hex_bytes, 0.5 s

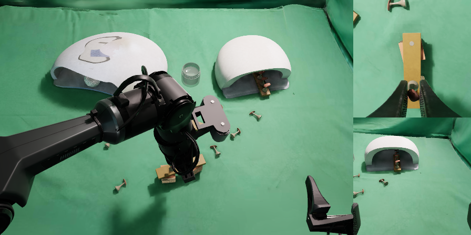R 281 529 180, -5 29 96, 100 -5 6, 100. L 9 582 253, 16 99 7, 32 2 -95, 11. Camera 681, 0 86 50, 100 0 0

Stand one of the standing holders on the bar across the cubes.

8008008008008008000007C67E28EC800800800EE1
